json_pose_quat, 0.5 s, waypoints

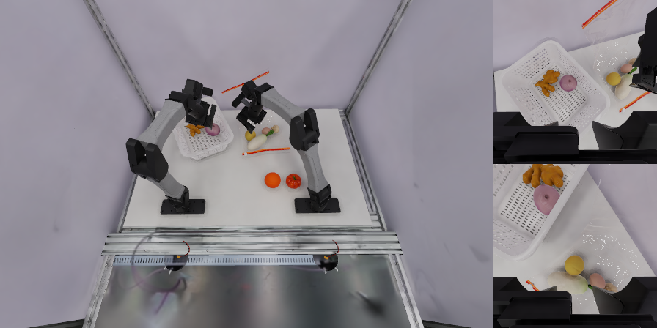R 379 -33 117, 19 27 -94, 83 -56 1, 74. L 317 207 204, 50 -15 -85, -29 -96 -1, 70. Camera -339 -6 955, 51 2 -86, 0 -100 -2
{"right": {"position": [0.379, -0.033, 0.117], "rotation": [0.073, -0.869, -0.465, -0.151], "gripper": 0.074}, "left": {"position": [0.317, 0.207, 0.204], "rotation": [0.036, 0.952, -0.144, 0.267], "gripper": 0.070}}

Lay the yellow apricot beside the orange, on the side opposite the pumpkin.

{"right": {"position": [0.383, -0.032, 0.106], "rotation": [0.079, -0.869, -0.467, -0.142]}, "left": {"position": [0.316, 0.207, 0.202], "rotation": [0.037, 0.953, -0.144, 0.264]}}
